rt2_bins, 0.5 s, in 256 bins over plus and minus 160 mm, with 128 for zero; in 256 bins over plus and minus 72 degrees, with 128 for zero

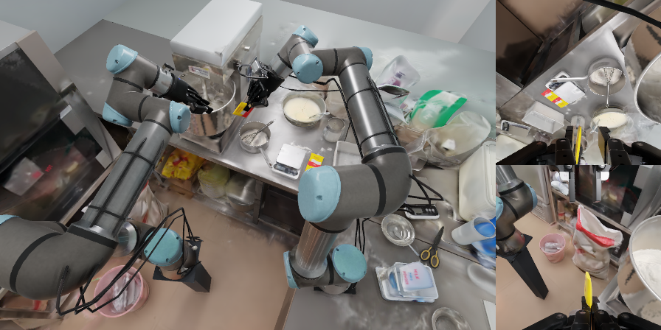R 482 70 1177, -22 56 -79, 93 37 0, 3. L 426 203 1225, 27 -59 -76, 88 48 -5, 31. Camera -196 20 1873, 52 3 -85, 8 -100 1

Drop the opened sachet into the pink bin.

0 118 133 149 135 131 126 255 135 98 148 126 123 120 163
